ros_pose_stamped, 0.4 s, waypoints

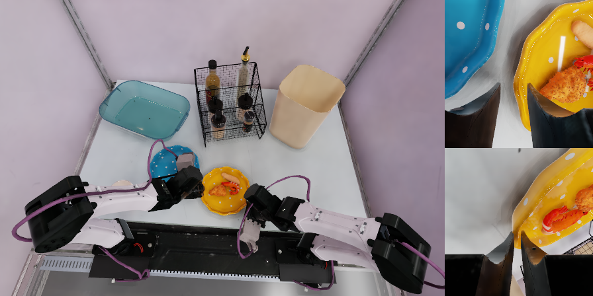R 166 -114 30, 27 39 -88, 23 86 45, 6. L 208 75 31, 62 -28 -74, -3 -94 33, 28. Camera -114 -8 864, 51 0 -86, 4 -100 2
right_pose: {position: {x: 0.1661, y: -0.1140, z: 0.0299}, orientation: {x: 0.145, y: 0.959, z: 0.218, w: 0.110}}
right_gripper: {position: 0.0061}
left_pose: {position: {x: 0.2081, y: 0.0746, z: 0.0308}, orientation: {x: 0.931, y: 0.042, z: 0.324, w: 0.165}}
left_gripper: {position: 0.0279}

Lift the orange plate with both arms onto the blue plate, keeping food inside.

right_gripper: {position: 0.0000}
left_pose: {position: {x: 0.2087, y: 0.0745, z: 0.0325}, orientation: {x: 0.929, y: 0.043, z: 0.326, w: 0.167}}
left_gripper: {position: 0.0238}
